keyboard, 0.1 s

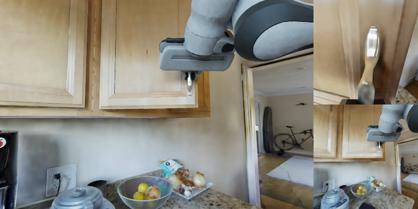R 105 -135 478, -6 49 87, 100 0 7, 13. Camera 463, 0 -9 100, 100 0 0

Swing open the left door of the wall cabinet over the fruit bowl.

> a4 s10 e1 x13
